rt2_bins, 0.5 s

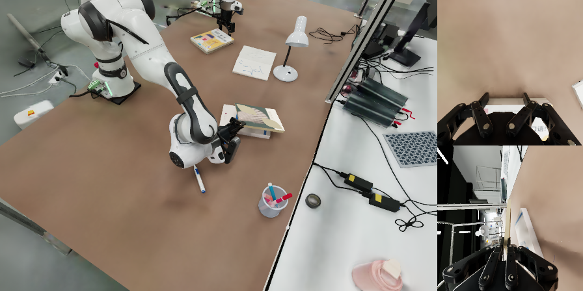R 671 -510 110, 30 92 -24, -7 -23 -97, 12. L 204 257 8, 0 0 -100, 93 -37 0, 88. Camera 861 -1163 862, -24 54 -80, 88 47 6

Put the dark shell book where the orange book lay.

0 128 128 128 128 128 128 254 123 122 127 129 128 133 0
